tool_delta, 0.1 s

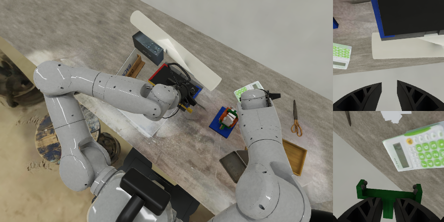R 422 740 358, 52 69 51, -83 54 12, 10. L 100 705 366, 49 67 55, -72 -5 69, 27. Camera 954, 0 94 34, 100 0 0

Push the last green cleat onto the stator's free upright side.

R476521516502507522490 L500500500500500500500
